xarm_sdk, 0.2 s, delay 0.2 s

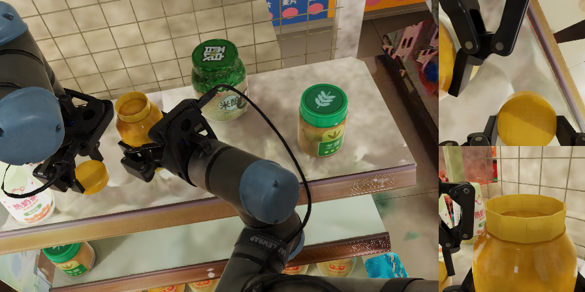R 489 175 347, 71 66 -25, 68 -73 0, 83. L 425 270 332, 0 0 -100, -91 42 0, 61. Camera -4 7 908, 61 5 -79, -9 -99 -13
right.set_servo_cartesian([489.2, 174.6, 346.6, 178.9, -75.8, 43.9])
right.set_gripper_position(802)
left.set_servo_cartesian([425.3, 270.2, 331.6, -179.9, -0.1, -114.7])
left.set_gripper_position(593)

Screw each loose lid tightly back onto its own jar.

right.set_gripper_position(578)
left.set_servo_cartesian([430.7, 239.2, 443.4, -180.0, -0.3, -110.1])
left.set_gripper_position(462)
